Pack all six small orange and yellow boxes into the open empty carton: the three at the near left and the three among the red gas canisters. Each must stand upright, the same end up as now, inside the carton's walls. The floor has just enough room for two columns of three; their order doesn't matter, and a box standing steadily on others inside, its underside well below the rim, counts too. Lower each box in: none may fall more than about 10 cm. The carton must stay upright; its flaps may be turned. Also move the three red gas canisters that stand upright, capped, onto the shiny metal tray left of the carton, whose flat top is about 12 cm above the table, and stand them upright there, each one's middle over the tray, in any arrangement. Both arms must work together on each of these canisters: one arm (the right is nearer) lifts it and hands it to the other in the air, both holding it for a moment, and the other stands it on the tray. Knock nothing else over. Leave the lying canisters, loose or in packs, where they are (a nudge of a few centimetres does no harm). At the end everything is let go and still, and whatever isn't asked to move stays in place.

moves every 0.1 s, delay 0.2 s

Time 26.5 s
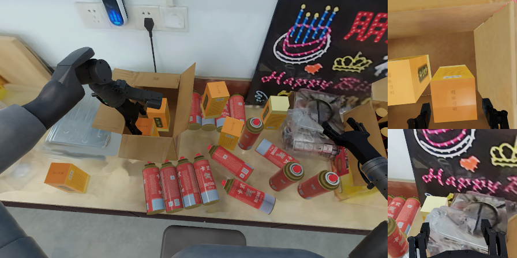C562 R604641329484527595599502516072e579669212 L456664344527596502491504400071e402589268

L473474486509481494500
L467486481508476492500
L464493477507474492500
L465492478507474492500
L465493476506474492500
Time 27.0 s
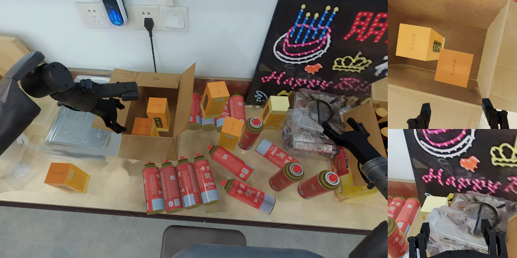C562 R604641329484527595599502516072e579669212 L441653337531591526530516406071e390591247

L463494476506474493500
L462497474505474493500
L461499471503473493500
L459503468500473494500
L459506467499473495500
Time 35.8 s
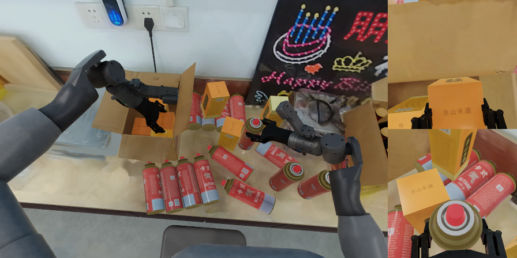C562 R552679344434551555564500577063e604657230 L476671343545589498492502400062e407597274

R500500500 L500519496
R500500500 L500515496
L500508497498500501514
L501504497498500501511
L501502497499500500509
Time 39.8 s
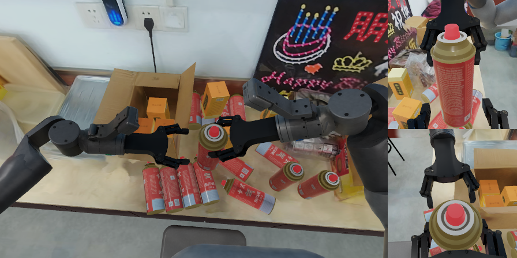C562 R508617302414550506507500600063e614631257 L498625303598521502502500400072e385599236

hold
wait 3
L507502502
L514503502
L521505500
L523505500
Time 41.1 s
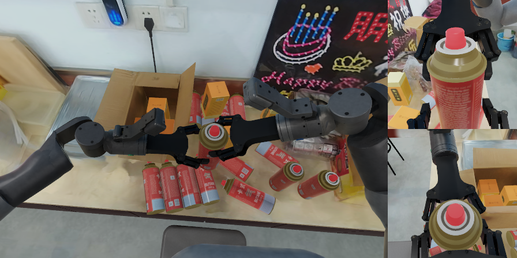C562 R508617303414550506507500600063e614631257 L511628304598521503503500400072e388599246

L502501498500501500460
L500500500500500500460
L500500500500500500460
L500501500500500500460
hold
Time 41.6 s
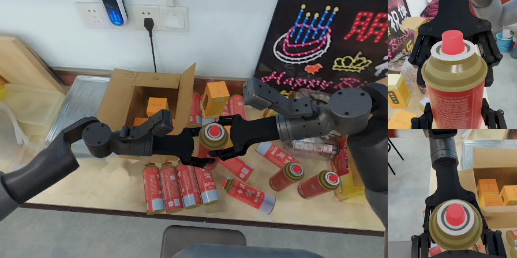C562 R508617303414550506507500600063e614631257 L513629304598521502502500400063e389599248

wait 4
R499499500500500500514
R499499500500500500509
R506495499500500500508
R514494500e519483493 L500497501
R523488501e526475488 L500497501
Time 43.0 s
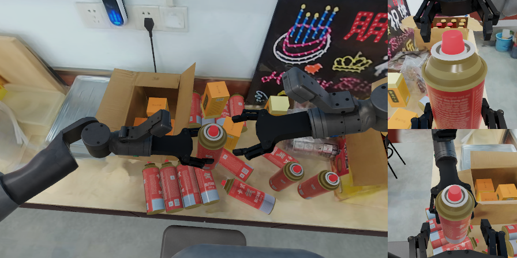C562 R522608302411545507508500600071e625624247 L512629304598521503503499400063e388599246

R528522504496514524500 L448495519500487500490
R528524502496514524500 L441495522500485500490
R531531499496516520500 L437495524500484500490
R533536495496518518500 L437494524500485500490
R536544489497520512500 L438495526500484499490
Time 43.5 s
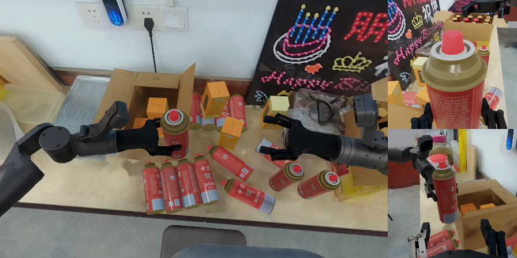C562 R540613303405501532532507594071e628634210 L485627315594521525526499403063e384600228

R539551486497522507500 L439496528500484499490
R540555481496523502500e457505420 L440498530500484500490
R540557479495524498500e452498426 L441498534500484500490e500494494
R538555477496523495500 L443500537500483500490e500493501
R537556476495522493500 L445505538499483500490
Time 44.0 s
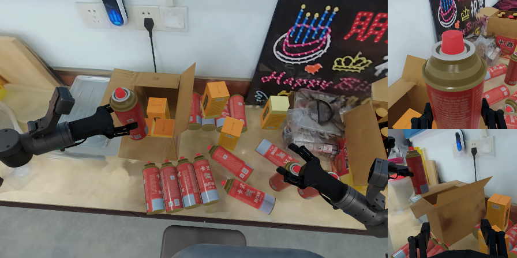C562 R559636296425492566565513575071e611639175 L454625331584520551552498415063e384601219

R537557475495523492500 L449506540499484500490
R538557475495523492500 L451505543500484500490
R536556477495522493500 L453507544500484500490
R533554479496521493500e454498483 L454509546500484500490
R520541495497516495500e465510496 L456509547500484500490
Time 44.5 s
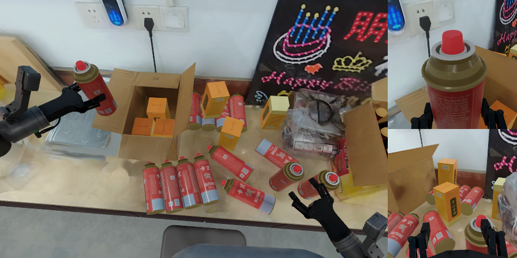C562 R578663284457505590591504542071e589634154 L427627353564521574576498435063e384600224

R510530512498513498500 L457509548501484500490
R500514518500507500500 L458510547501484501490
R496505515 L459511547500485501490
R497502508 L463517543500486500490
R498502503 L465524539500486500490e511515533
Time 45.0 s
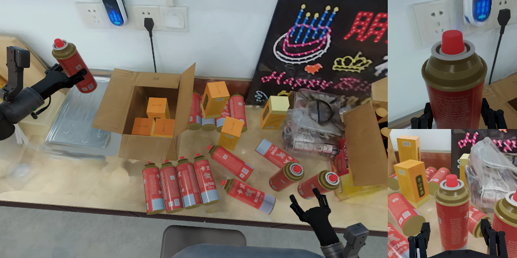C562 R584676287476509597597500524071e578637153 L405632379540520590592499460063e386602239

R499503500e507497499 L476537525499490500490e510519525
R499502500e508496499 L486544515500493500490
R498503498 L493547507499495500490
R499503499 L497545503499496500490
R499502499 L498535501
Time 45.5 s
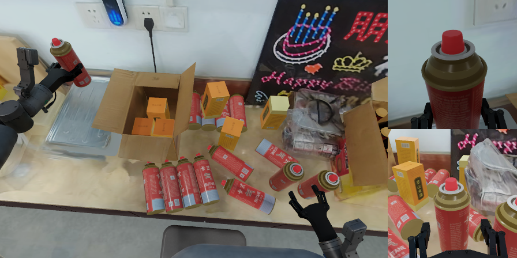C562 R584676288476509597597500524071e579638154 L394648391523519595597499477063e391608252

L500526500
L500516500
L500513499
L500506499500500500514
L500502500500500500510
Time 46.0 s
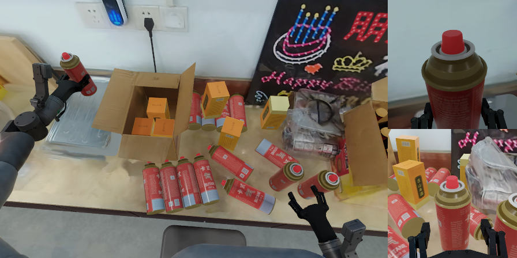C562 R583676288476509597597500525071e579638154 L393660392521519596598499479063e394613255

L501500500500500500508
L501502499
L501502499
L500502499
L500502499
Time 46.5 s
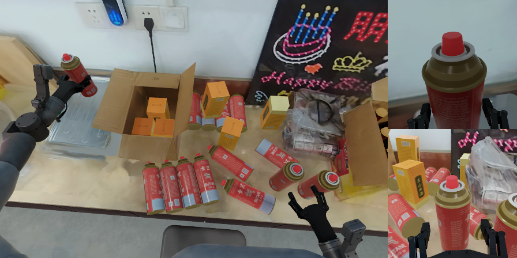C562 R583676288476509597597500525071e580639154 L393660392521519596598499479071e393613254

L500502499
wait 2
R498501507 L499500493
R495502514 L498498486
R494502520 L495497479
R494502523 L495496474
R493502524 L495496470
R493502524 L495495469
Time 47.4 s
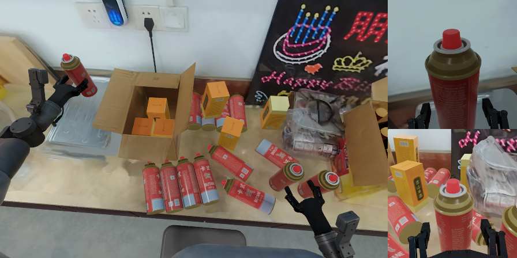C562 R581677295476510597597500524071e580643158 L392658384521519596598499479071e390610248

R495501519 L496497476
R496500515 L498498484
R498501507500500500460 L500500493
R500500501500500500460 L500501498
R501501500500500500460
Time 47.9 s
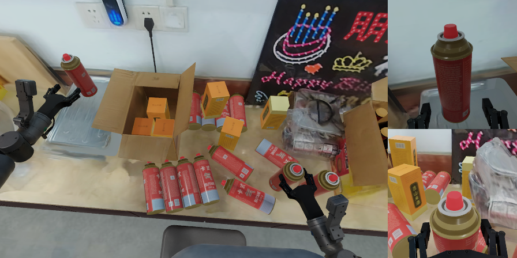C562 R579678303476509597597500524063e581648163 L389657374521519596598499479071e386606239

R501501500500500500460
R501501500500500500460
hold
R500493501 L507496495500502500500
R498485501 L514491491500505500500
R497465502 L526480483500510500500
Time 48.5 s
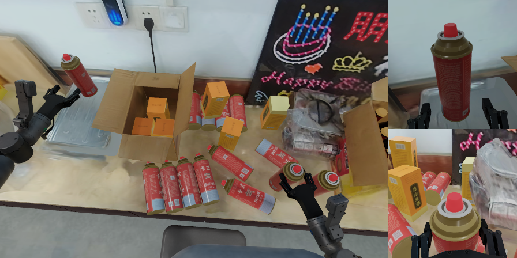C562 R579678303476510596597501525063e582648163 L391657373522519596597499478071e386605237

R497448503 L535471478501513500500
R495436503502498499490 L542465473501516500500
R492432502502495499490 L547463470501518500500
R480435506503485500490 L548461469502518500500
R469442509504477500490e538514533 L548462469501518500500
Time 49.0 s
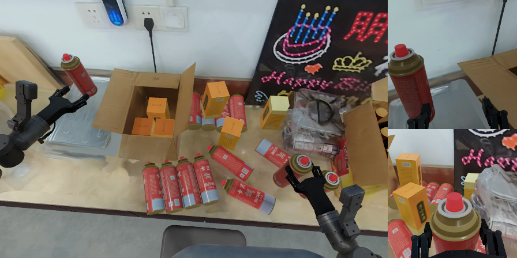C562 R577655304473511596596502527063e587646164 L409645360546520587589499454071e384600228

R467450512505474499490e544517547 L549464468501518500500
R467456513505473500490 L550466468502519500500
R465462512503473499490 L552472466501519501500
R461464509503473500490 L552475465501519501500
R454466504503472500490 L554479464501520500500
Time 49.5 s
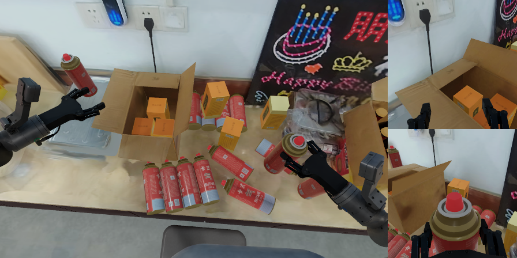C562 R560633309432508573573503568063e606649184 L435629342572520566568499426071e384596219

R449469502503472499490 L554483464501520500500e500494502
R443472496503474499490 L555490463501520500500e500495505
R440476491502476499490e497500567 L556498461500520501500
R440481487501478499490e487504560 L557501461499521501500
R442483486502481499490 L557500461500521500500
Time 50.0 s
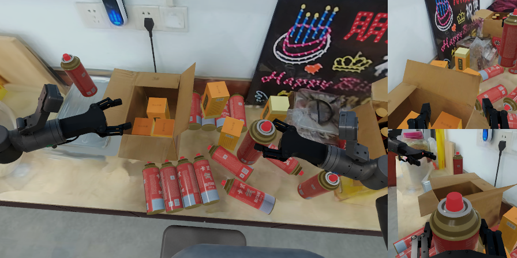C562 R533621308406508533533502594063e618648216 L463623322591521536537500407071e384596220

R452487487502484500490 L555501465500519500500
R461489489501487500490 L553502468500518500500
R474492494500492500490 L546502479500513500500
R482493495501494500490 L540502489500509499500
R491496497501497500490 L528501496501505499500
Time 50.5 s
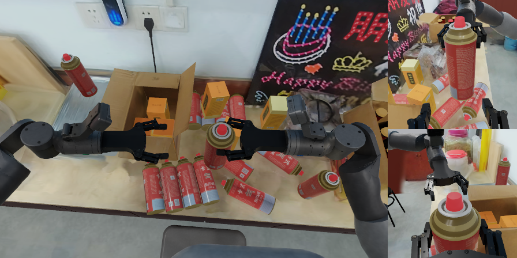C562 R510616303401509508508502600063e613649237 L490625304597522506506499400071e384600229

R497496498 L519501498501503500500
R499497499 L509501499
R499497499 L504499499
R499497499
R499497499
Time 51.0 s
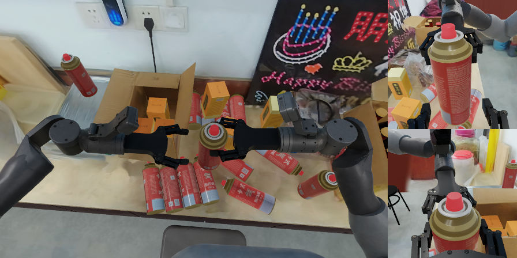C562 R508616303401510506506501600063e611648240 L498626303598521501501500400071e385603236

R499498499
R499498499
hold
hold
hold
hold
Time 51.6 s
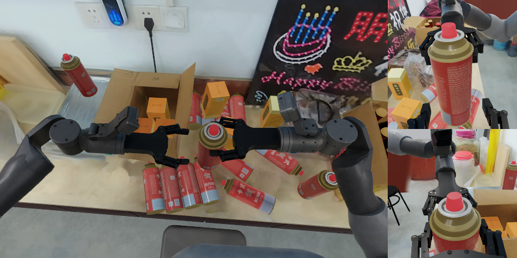C562 R508615303401509506506501600063e611648240 L498626303598521501501500400071e386604238

L507501501
L514502502
L519503501
L522504501
L523505500
L523505499
L518504499
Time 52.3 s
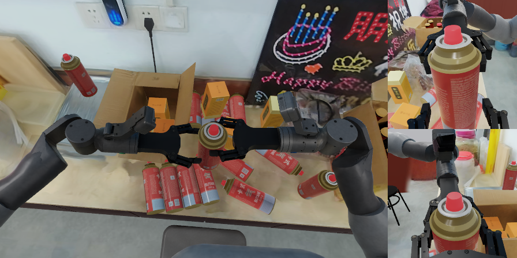C562 R508615303401509506506501600063e611648240 L508627304598521502502500400071e387606243

L514503499
L506502499499500500460
L500501499499500500460
L498501500500500500460
L498501500500500500460
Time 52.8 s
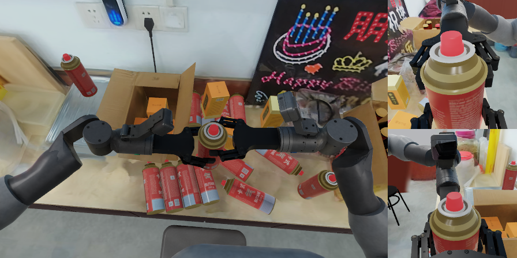C562 R508615303401509506506501600063e611648240 L513628304598521501501500400064e389608247

L499501500500500500460
hold
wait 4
R501500500500500500514
R501500500500500500509
R508499500500500500508
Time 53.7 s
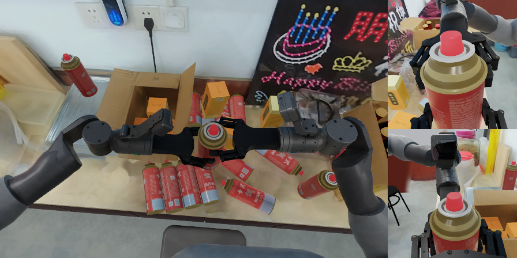C562 R508615303401509506506501600064e611648240 L513628303598521501501500400064e389608247

R515500501 L500497501
R525501502 L500497501
R531501502 L500497500
R543501501499504500500 L494497502500498499490
R553501499499506500500 L488498504500497500490
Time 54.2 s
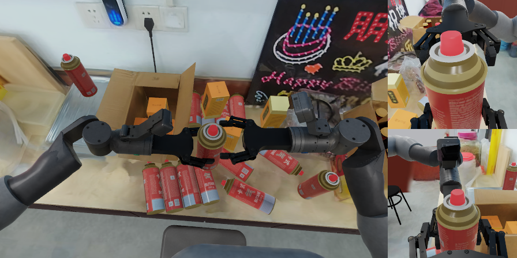C562 R517614302400509504504500600071e616646234 L513629304598522501501500400064e388608245

R559505495499512501500e532484442 L472499510500493500490
R561508492499518503500e527484424 L460498514500490500490
R562515487498521503500 L446498519499486501490
R564517486497521503500 L440497521499484500490
R562525485497522502500 L436498524500483500490
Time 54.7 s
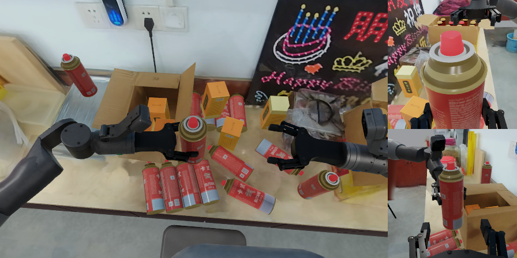C562 R546613297404502527527500596071e623641208 L497627310597521515515499401064e386603235

R560531484497522501500 L436500522499483501490
R556538482497522501500 L436501524499483501490
R553542483497522500500 L437501525500483500490
R548547482497520500500e466486449 L438502527500483500490
R546550482497520499500e470481456 L437503528499482500490e502487490
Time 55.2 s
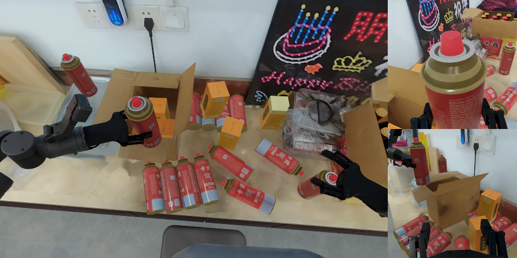C562 R575628288421501561561503579071e608643174 L465626323588521543544500410064e384594219

R543555482495519498500 L438504530499482500490e502488495
R541555482496519498500 L439506531499482501490
R541555482497519498500 L441507533500481501490
R540556482496519499500e477494485 L442506534501481501490
R537554485497518499500e483495490 L445509535500482500490
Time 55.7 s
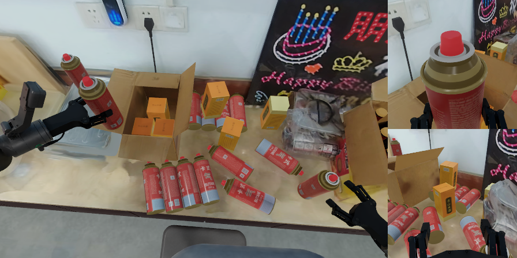C562 R597653279446506584584501554071e591640158 L433627340569521570571500430064e384591216

R533554485496517498500 L445509537500482499490
R521540501497514499500 L446510537500481500490
R509527516499510500500 L446511536500481500490
R499513518500505500500 L453517533500484500490
R496506514 L457523530500485500490
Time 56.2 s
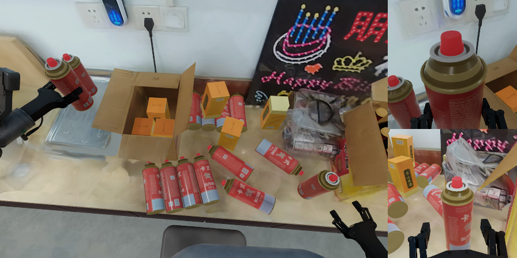C562 R610675277470510595595500530071e582641156 L405632360541521589591500458064e384596223

R496502508 L471535520500488500490
R498501503 L483544512500491500490
L494548505499495500490
L497545502499497500490
L498534501
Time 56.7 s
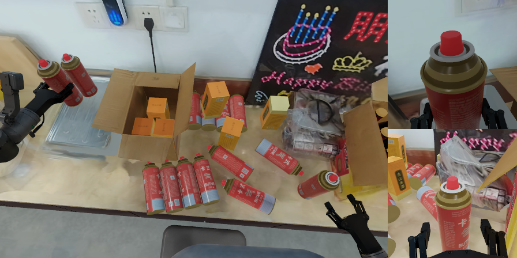C562 R610676280472510596596500528071e581644159 L391649370523520595597500477064e384603231

L499526500
L499517500
L500514500
L500506500500499500514
L501501500500499500509
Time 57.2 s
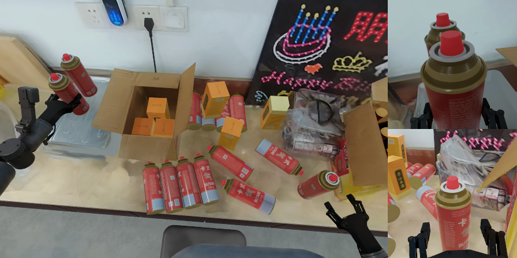C562 R610676281472510595596500528071e581644159 L391661370521520596598500478064e385607235

L501501499500500500507
L500502499
L500503499
L499503499
L499503499
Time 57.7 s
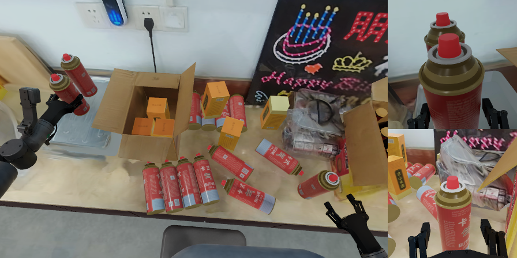C562 R610676281472510595596500528071e581644159 L391660370521519596598500479071e386607236

L500503499
L501503499
L500502499
hold
hold
hold
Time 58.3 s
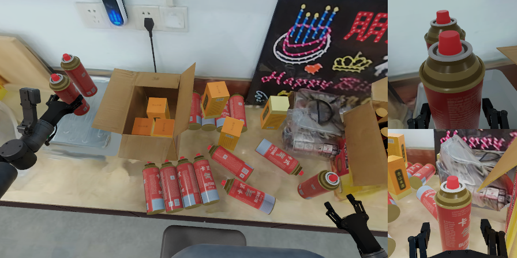C562 R610676281472510595596500528071e582644159 L391661370521520596598500479071e385606235

R498502507 L499499493
R495503514 L498497487
R493502520 L496495479
R493501523 L496495474
R492500524 L495495470
R492501524 L495495469
R494500519 L496496476
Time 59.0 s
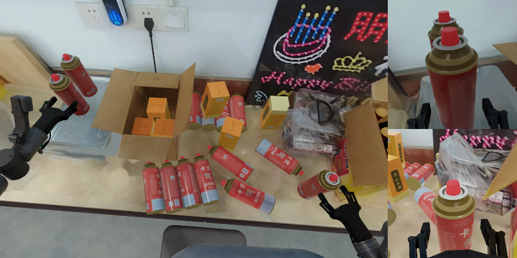C562 R607678290472511595596500528071e583648163 L388658359521520596598500479071e384601229

R495499514 L498498484
R498500507500501500460 L500498493
R500499502500501500460 L500499497
R500498500501500501460
R500499500501500501460
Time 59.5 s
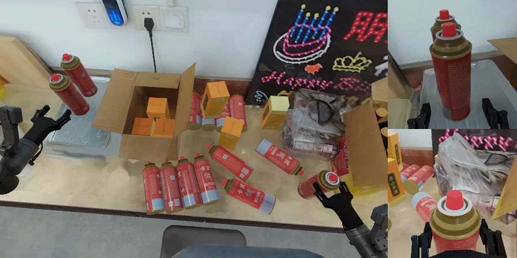C562 R605679296473511596596500527064e584650166 L387657352521520596598500479071e384595223

R500499500501500500460
hold
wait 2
R495493500 L506496498500503500500
R490487500 L513491495500505500500
R480475499 L525482490500508500500
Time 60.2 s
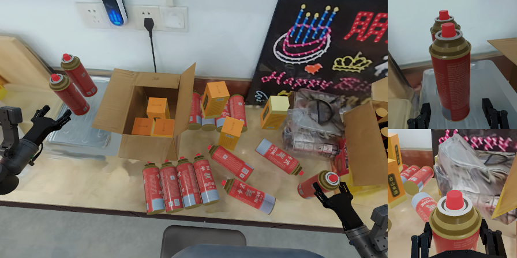C562 R605678295473511596596501527064e583650165 L388657351522520595597500477071e384594222

R472468498 L536474486500512500500
R480451499 L544467483500515500500
R491439500500498500490 L548463481500517500500
R485436503502491499490 L550462480501518500500
R472441505502485498490 L549463480501517500500
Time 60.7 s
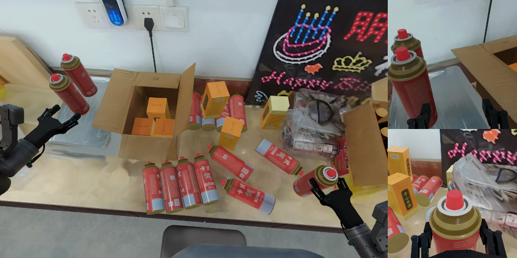C562 R596659296472511595596503528064e583647162 L407645342544522587589499455071e385588216

R460450509502479499490 L551466478500518500500
R452455511503474499490 L553467478501519501500
R449460511502472499490 L554471478501519501500
R448463510502472499490e548506555 L555474477501519500500e501495499
R445467509502474499490e541504559 L556480475501520500500e500498503
